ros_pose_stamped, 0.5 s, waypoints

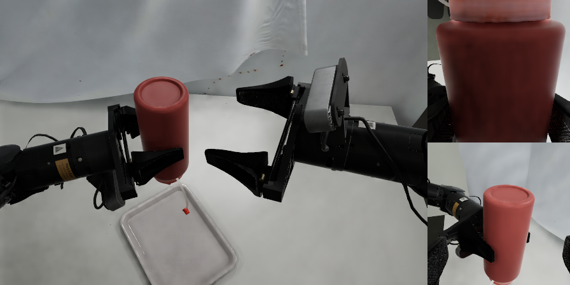R 261 -30 457, 25 95 -16, 97 -26 -1, 100. L 290 63 381, 41 -91 -1, 91 41 -4, 67. Camera 14 -36 743, 60 7 -80, 12 -99 0
right_pose: {position: {x: 0.2614, y: -0.0302, z: 0.4565}, orientation: {x: -0.605, y: -0.462, z: -0.512, w: 0.398}}
right_gripper: {position: 0.0998}
left_pose: {position: {x: 0.2902, y: 0.0631, z: 0.3815}, orientation: {x: 0.371, y: 0.605, z: -0.395, w: 0.583}}
left_gripper: {position: 0.0672}

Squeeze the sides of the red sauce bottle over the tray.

right_pose: {position: {x: 0.2603, y: -0.0296, z: 0.4577}, orientation: {x: -0.603, y: -0.463, z: -0.512, w: 0.399}}
left_pose: {position: {x: 0.2858, y: 0.0632, z: 0.3936}, orientation: {x: 0.375, y: 0.588, z: -0.399, w: 0.595}}
left_gripper: {position: 0.0264}
